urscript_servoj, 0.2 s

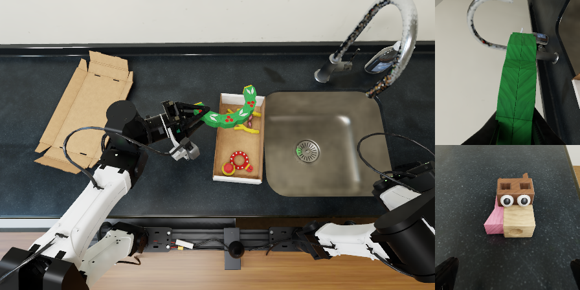R joints -58 100 32 34 20 13, 165 -625 50, 12 -85 -52, -99 -14 0, 88. L joints -13 75 39 26 54 91, 316 37 256, 38 -92 -10, -15 4 -99, 23. Camera 90 1 780, 26 1 -96, 0 -100 -1
servoj([-1.0095, 1.7396, 0.5573, 0.5903, 0.3491, 0.2346]) # right
rq_move(21) # right
servoj([-0.2236, 1.3016, 0.6869, 0.4521, 0.9458, 1.5911]) # left
rq_move(194) # left

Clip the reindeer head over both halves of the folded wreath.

servoj([-1.0128, 1.7511, 0.5859, 0.5899, 0.3601, 0.2342]) # right
rq_move(212) # left
